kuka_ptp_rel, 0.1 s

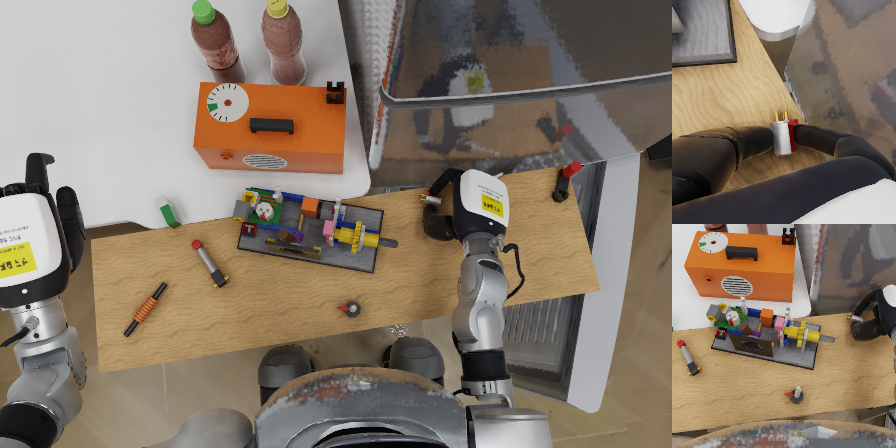R joints 10 -9 3 -10 -61 21 19, 341 -158 16, 33 48 -81, 91 -38 15, 16, tips -19 105 185, -18 135 192, -18 100 111, -38 101 108, -57 106 101. L joints -27 123 -82 -28 -17 15 73, 321 354 288, 80 0 -60, 59 9 80, 33, tips 10 98 191, 12 147 196, 12 102 112, 31 108 109, 49 113 101. Camera 117 22 891, 21 -1 -98, -5 -100 0

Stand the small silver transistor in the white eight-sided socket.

R: PTP_REL {A1 -0.05, A2 -0.15, A3 0.05, A4 -1.96, A5 -0.62, A6 1.05, A7 1.96}
R: GRIP(0.0)
L: GRIP(39.5)
